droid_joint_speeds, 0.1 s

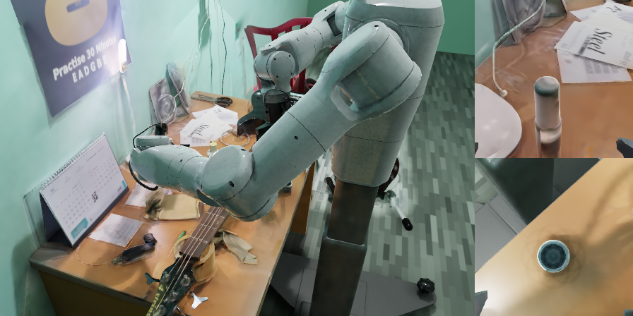R joints -46 -34 14 -129 -13 19 76, 191 -91 112, -23 21 -95, 69 73 0, 78. L joints 45 -57 -23 -68 -38 6 -35, 516 -11 106, 31 -82 -49, -94 -35 -1, 78. Camera 6 866 775, 26 -78 -57, -95 -32 0

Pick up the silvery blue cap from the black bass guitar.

[-0.24, -0.18, -0.25, 0.23, -0.29, 0.00, -0.28, 0.30, 0.00, 0.00, 0.00, 0.00, 0.00, 0.00, 0.00, 0.00]
